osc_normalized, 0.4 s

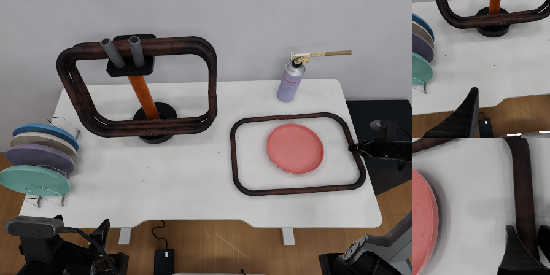R 377 -487 20, 44 39 -81, 7 -91 -41, 27. L 84 295 308, 75 -7 -66, -8 -100 1, 100. Camera 1 4 844, 47 4 -88, 0 -100 -5

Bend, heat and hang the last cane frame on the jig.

[0.000, 0.000, 0.000, -0.002, 0.009, 0.006, 1.00, 0.000, 0.000, 0.000, 0.000, 0.000, 0.000, -1.00]
